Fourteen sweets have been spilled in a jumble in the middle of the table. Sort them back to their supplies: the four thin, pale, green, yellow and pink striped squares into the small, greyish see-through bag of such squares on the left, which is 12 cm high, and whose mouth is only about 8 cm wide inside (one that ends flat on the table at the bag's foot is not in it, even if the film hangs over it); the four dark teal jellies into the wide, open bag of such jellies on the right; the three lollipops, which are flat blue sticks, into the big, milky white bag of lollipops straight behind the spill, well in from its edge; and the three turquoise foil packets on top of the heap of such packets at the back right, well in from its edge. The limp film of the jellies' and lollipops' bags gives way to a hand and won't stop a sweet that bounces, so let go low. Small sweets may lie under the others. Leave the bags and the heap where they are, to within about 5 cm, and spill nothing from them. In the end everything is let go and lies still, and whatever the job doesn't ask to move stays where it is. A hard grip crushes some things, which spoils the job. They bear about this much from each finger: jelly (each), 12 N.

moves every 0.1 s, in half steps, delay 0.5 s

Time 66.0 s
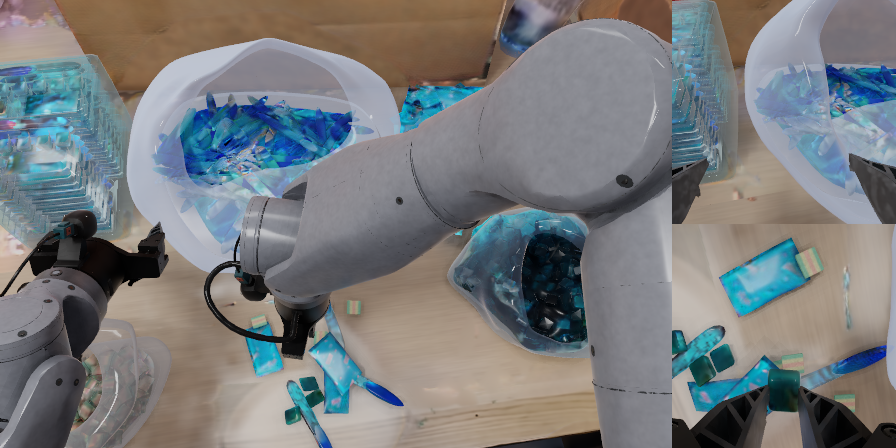C562 R490690309500600501515499599014e540566298 L434662333501558581600500499082e411644208

R711472633507562492500e606464485
R755462624507572494500e628462473
R769460591504576500500e635466459
R761466550502576505500e632476450
R728476513502568507500e617486446
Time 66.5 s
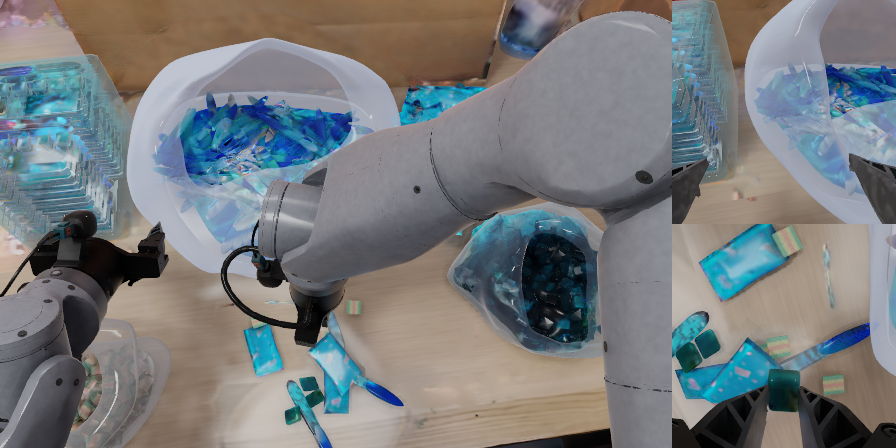C562 R499689315501600500524499597014e546564298 L434662333501558581600500499082e411644208

R674486491499554508500e591494451
R606494486500534506500e555500467
R543498495501514503500e523500485
R508498501
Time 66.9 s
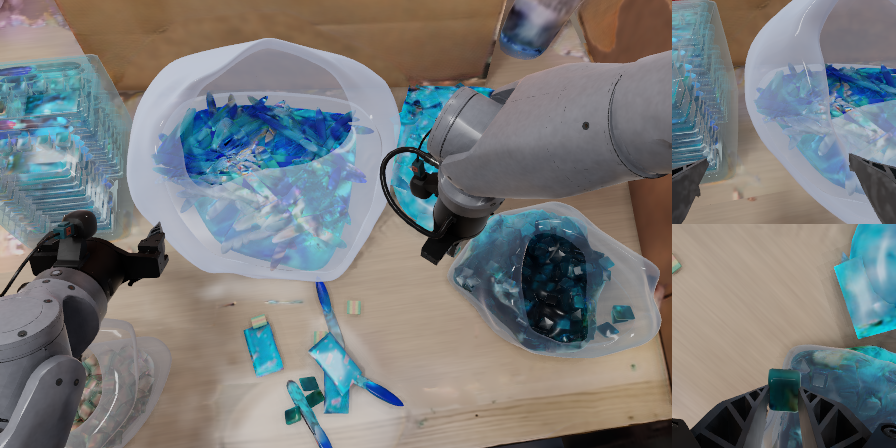C562 R547683335504600501566497575014e568558292 L434662333501558581600500499082e411644208

hold
hold
hold
R501510503
